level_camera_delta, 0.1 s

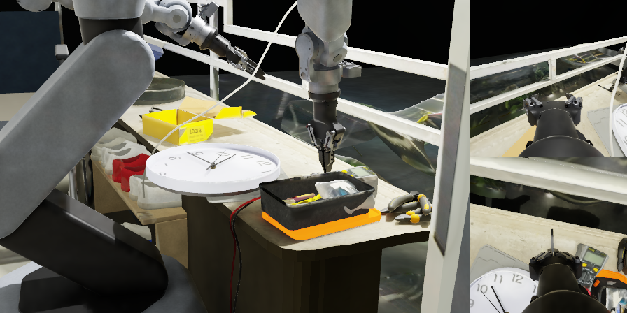R 208 430 1344, 9 99 6, 59 0 -81, 7. L 78 274 1720, 82 57 -1, -2 1 -100, 90. Camera 444, 0 28 96, 100 0 0

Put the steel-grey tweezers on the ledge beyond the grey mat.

R502500500500500500511
